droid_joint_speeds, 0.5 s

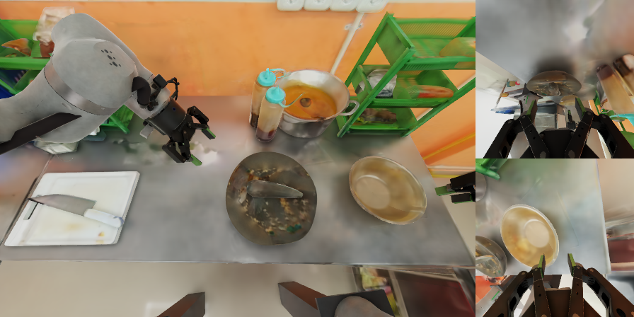R joints -8 -1 -45 -142 20 130 -42, 298 -615 128, 13 28 -95, -40 -86 -31, 53. L joints 8 8 -21 -123 -36 117 -57, 471 69 200, -26 -52 -82, 90 -43 -1, 87. Camera 200 2 628, 48 -4 -87, -10 -100 -1

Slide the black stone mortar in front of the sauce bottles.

done
